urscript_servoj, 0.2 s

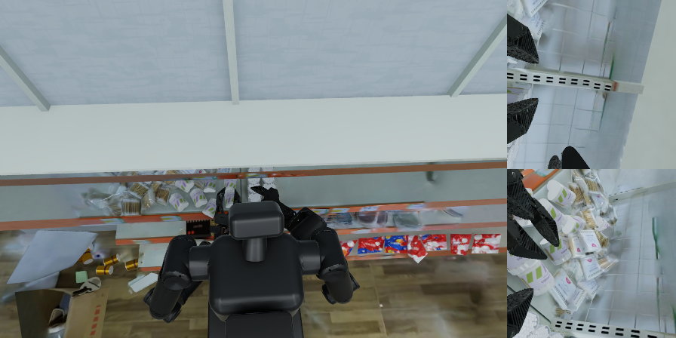R joints 14 -19 21 -158 -18 63 8, 345 31 148, 63 69 -35, 71 -70 -10, 81. L joints 20 25 -33 -102 2 -40 27, 388 90 111, 93 -20 31, -24 -97 10, 44. Camera -191 16 1289, 50 -3 -87, -5 -100 0
servoj([0.2455, -0.3276, 0.3648, -2.7549, -0.3072, 1.1010, 0.1351]) # right
rq_move(36) # right
servoj([0.3426, 0.4319, -0.5748, -1.7843, 0.0434, -0.6967, 0.4647]) # left
rq_move(136) # left

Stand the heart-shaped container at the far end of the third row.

rq_move(37) # right
servoj([0.4861, 0.5565, -0.5253, -2.1133, 0.2201, -0.4017, 0.5037]) # left
rq_move(91) # left
